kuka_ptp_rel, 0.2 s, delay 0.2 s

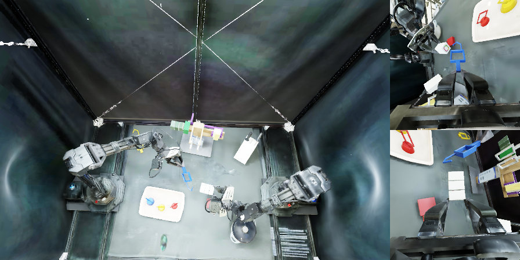R joints 26 1 44 108 -56 -102, 5 -105 101, 59 55 -59, 78 -21 59, 35. L joints 38 5 23 125 -62 -9, 116 61 151, -46 -58 -67, 7 72 -69, 11. Camera -205 21 1227, 44 -2 -90, 1 -100 3

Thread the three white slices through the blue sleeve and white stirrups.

R: PTP_REL {A1 -2.04, A2 -0.29, A3 1.37, A4 -3.51, A5 -2.77, A6 -2.60}
R: GRIP(28.2)
L: PTP_REL {A1 -1.02, A2 -0.32, A3 -2.43, A4 3.52, A5 -1.07, A6 1.80}
L: GRIP(4.7)
